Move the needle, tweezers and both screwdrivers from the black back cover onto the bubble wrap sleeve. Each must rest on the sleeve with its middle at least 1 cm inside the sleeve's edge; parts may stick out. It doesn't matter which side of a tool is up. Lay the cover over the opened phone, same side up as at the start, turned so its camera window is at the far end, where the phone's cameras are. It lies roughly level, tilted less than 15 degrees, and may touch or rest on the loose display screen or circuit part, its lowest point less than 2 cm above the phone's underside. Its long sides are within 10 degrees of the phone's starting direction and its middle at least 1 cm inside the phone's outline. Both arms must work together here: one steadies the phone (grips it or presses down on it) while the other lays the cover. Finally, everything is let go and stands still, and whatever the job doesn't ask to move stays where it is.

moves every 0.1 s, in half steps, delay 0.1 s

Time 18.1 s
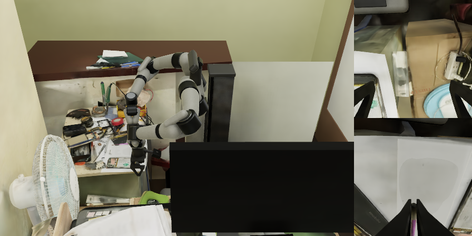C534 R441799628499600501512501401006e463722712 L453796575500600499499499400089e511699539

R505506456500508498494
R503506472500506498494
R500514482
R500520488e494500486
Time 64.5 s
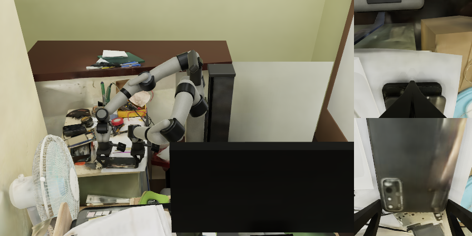C534 R407805599499600500501500400076e460715652 L449806600499600500498500400000e495710541

L506506496
L506506496
L506508496
L506506496
L506506496
L506506496
L506506496
L506508496
L506506496
L506506496
L506506496
L506508496
R500500500500500500514 L506506496
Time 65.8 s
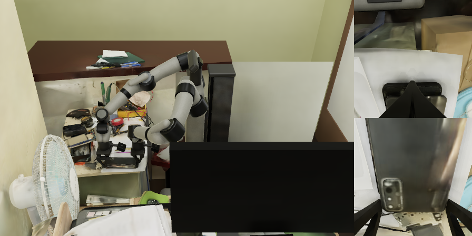C534 R407805599499600500501500400076e460715652 L449806600499600500498500400000e495710541

R500498500500500500509 L506506496
R498494500500500500510 L506506496
R500490500 L506506496
R500480502 L506506496
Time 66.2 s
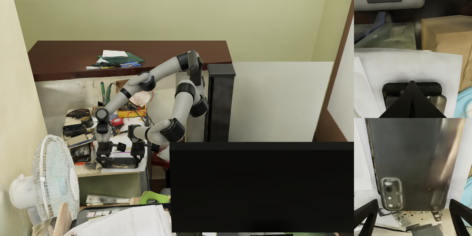C534 R407805599499600500501500400086e460714653 L449806600499600500498500400000e495710541

R502470502 L506506496
R504458516 L504494498
R507448526 L502482500
R509452550 L506464490500500498530
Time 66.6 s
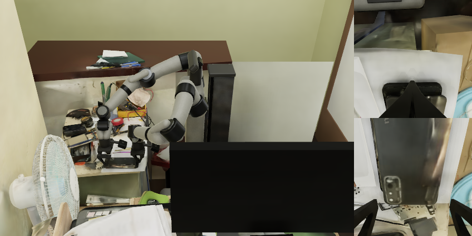C534 R410799599501600499502499400086e460709655 L450806600499600500498500400000e495710541

R507458566 L506450480498500500530
R505470564 L504452480498502502524
R503474560 L507456464498502502535
R509480556 L509460450498502500531
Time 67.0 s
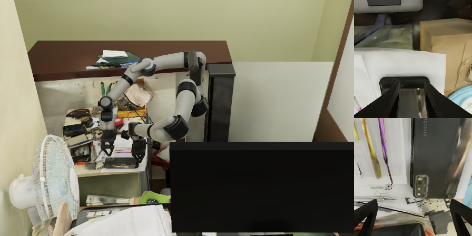C534 R413793609500600500502500400086e461699664 L452800596501600500499500400034e499705540

R509484556e507472548 L505460446500498502519
R499486538e503484536 L501470468
R498490526 L500478474500500502531
R498492518 L502482478500504502531
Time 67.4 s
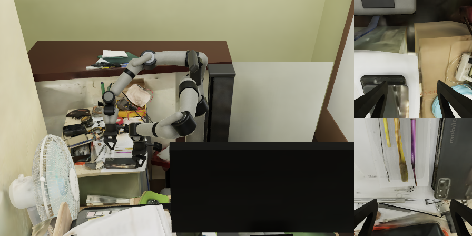C534 R415791619500600500501500400086e463694671 L454796588502600499500499400064e506700539

R502494512 L498482474500502504519
R498496516 L496482476
R498496516 L496484482
R498498512 L496486486
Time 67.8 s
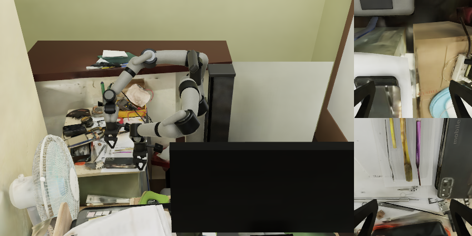C534 R415790620500600500501500400086e463692673 L455795584501600500500500400088e509699539

R498498510 L496486488
R500498510 L496486488
R500496510 L494486488
R498496510 L494486488
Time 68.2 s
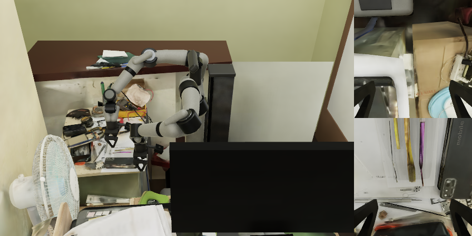C534 R416790621500600500501500400086e464692674 L456794582501600500500500400088e511698539

R496498508 L494486492
R498500506 L494488496
R498498504 L494488498
R498498504 L494488498
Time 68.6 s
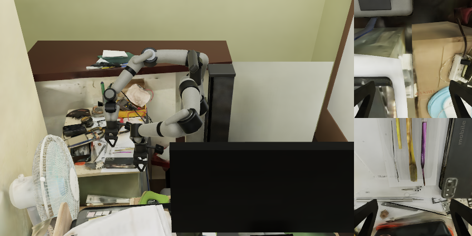C534 R415789622500600500501500400086e464691674 L456794581501600500500500400088e512698539

R498498504 L494488498
R498500504 L492488498
L494492500
L498496502
hold
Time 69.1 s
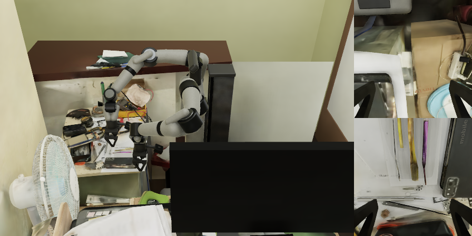C534 R415789622499600500501500400086e464691674 L455793580500600500499500400088e512697539

hold
hold
hold
hold
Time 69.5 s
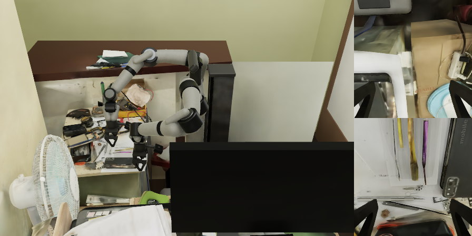C534 R415789622499600500501500400086e464691674 L455792580500600499499499400088e512697539

hold
hold
hold
hold
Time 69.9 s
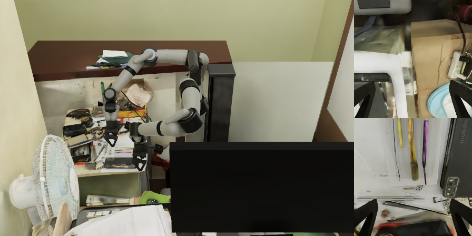C534 R415789622499600500501500400086e464691674 L455792580500600499499499400088e512697539

hold
hold
hold
hold
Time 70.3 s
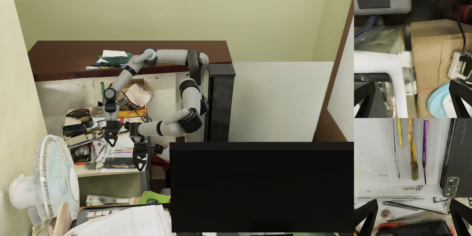C534 R415789622499600500501500400086e464691674 L455792580500600499499499400088e512697539

done
